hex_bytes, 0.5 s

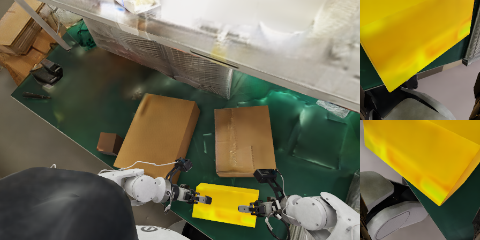R 36 890 66, -64 76 14, 77 62 12, 120. L -146 888 103, 64 76 -5, 72 -63 -29, 120. Camera 1008, -22 88 42, 97 24 0

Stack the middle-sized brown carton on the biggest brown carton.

BD07C75877EA8B66B8000CB79BD6B782295A6E5001
